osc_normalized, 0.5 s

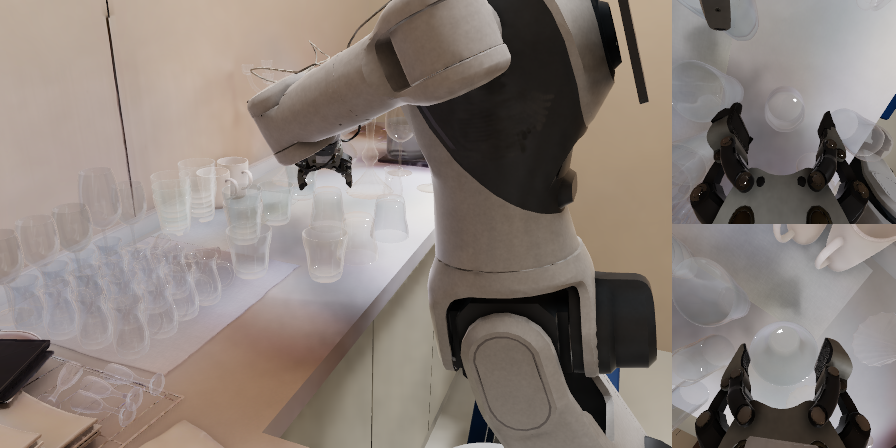R 517 -371 102, 41 30 -86, 59 -81 -1, 93. L 387 -259 105, 19 -47 -86, -93 -36 -1, 95. Camera -185 946 509, 39 -85 -35, -91 -41 -1

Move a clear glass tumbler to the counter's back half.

[0.000, -0.002, -0.070, -0.001, 0.002, -0.001, -0.04, -0.002, -0.002, -0.145, -0.002, -0.002, -0.003, -0.57]
